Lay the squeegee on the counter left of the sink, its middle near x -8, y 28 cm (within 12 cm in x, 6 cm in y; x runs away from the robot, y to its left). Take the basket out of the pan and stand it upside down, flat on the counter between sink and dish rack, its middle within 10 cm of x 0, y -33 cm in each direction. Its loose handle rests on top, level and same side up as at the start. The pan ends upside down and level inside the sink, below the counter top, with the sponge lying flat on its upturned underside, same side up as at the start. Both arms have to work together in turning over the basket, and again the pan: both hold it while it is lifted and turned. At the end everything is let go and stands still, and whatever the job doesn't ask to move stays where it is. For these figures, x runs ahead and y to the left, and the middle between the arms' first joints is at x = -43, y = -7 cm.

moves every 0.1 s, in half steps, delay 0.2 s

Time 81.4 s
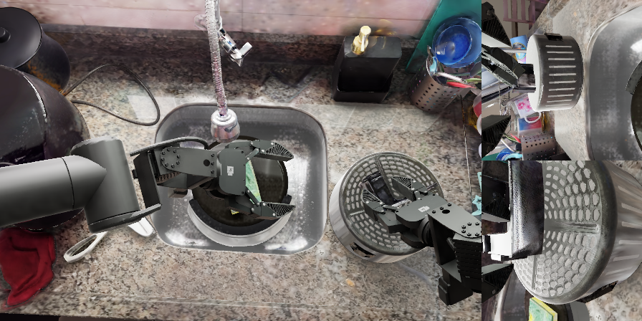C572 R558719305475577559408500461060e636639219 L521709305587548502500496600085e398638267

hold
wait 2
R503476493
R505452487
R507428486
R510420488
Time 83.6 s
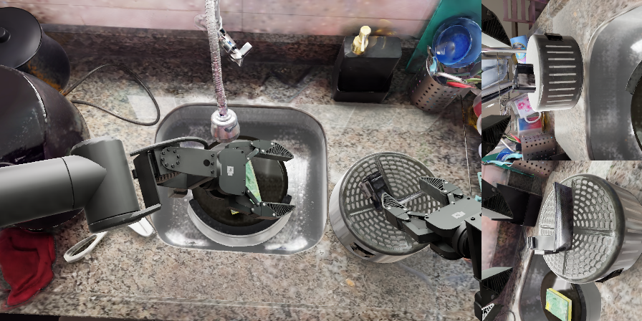C572 R561697298475577559408500461063e638644210 L521709305587548502500496600085e398638267

hold
hold
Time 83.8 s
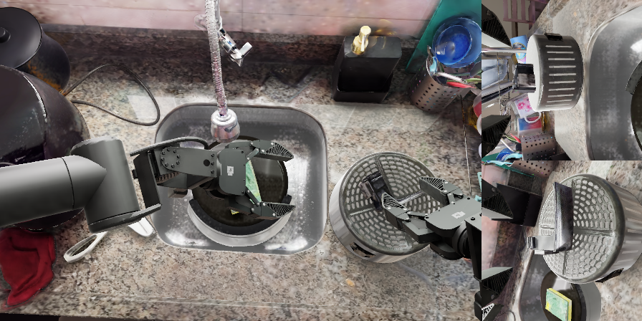C572 R561697298475577559408500461063e638644210 L521709305587548502500496600085e398638267

done
